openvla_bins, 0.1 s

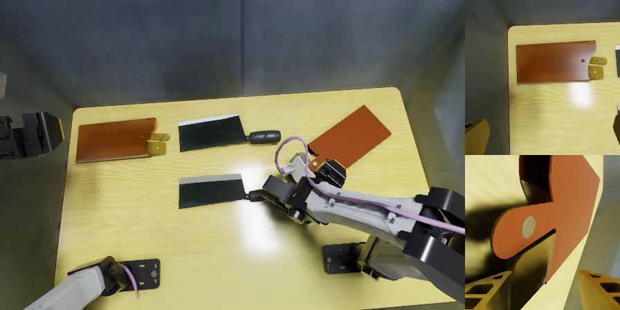R 262 49 674, 60 -42 68, 35 -63 -69, 47. L -355 -39 426, -4 -20 98, 100 -9 3, 91. Camera 697, 0 -28 -96

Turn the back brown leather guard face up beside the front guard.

129 127 128 128 128 128 129 128 128 128 128 128 128 249
